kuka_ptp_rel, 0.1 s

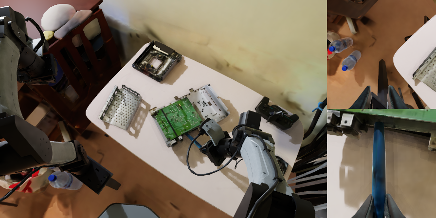R joints 14 103 61 -46 -33 -59, 276 -81 50, -10 54 -83, 95 -20 -25, 13. L joints 51 76 77 -81 1 3, 155 431 211, 13 14 -98, 74 -68 0, 18. Camera 34 -71 789, 36 23 -90, 54 -84 0

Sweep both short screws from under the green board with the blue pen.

R: PTP_REL {A1 0.82, A2 0.00, A3 -0.01, A4 0.92, A5 0.16, A6 2.05}
R: GRIP(0.0)
L: GRIP(18.5)
